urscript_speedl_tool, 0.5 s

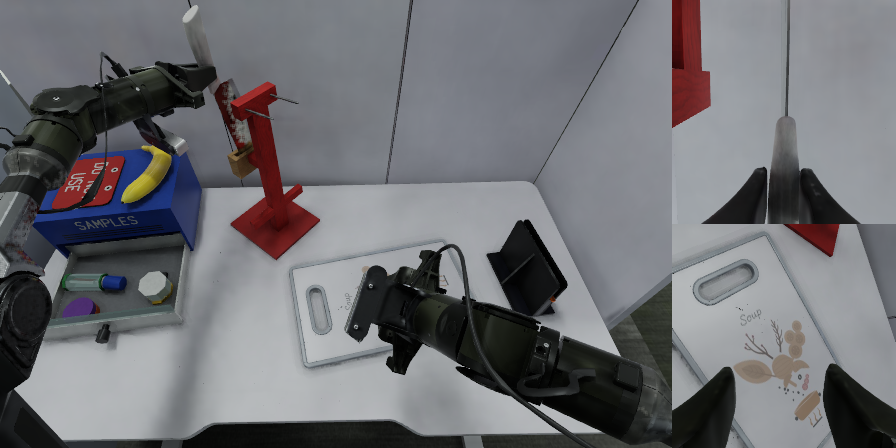R 66 465 243, -29 74 60, 33 -52 79, 45. L -220 307 567, 57 15 81, -82 2 57, 17. Camera 699, -1 78 63, 100 2 0

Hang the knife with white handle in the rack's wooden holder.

speedl(in_tool([0.000, 0.000, 0.000, 0.00, 0.00, 0.00]), a=5) # right
rq_move(137) # right
speedl(in_tool([0.123, -0.001, 0.051, -0.01, 0.18, 0.00]), a=5) # left
rq_move(255) # left
